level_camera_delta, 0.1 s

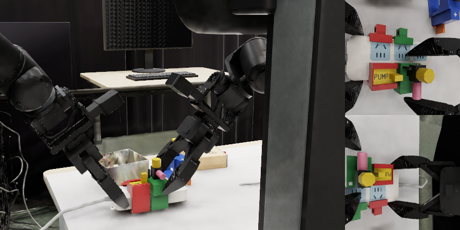R -30 344 861, -61 76 -24, -38 -1 92, 70. L -110 375 862, 52 82 22, 39 0 -92, 69. Camera 400, 0 21 98, 100 0 0

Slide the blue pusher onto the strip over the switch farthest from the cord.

R503498501500500500499 L500500500500500500459
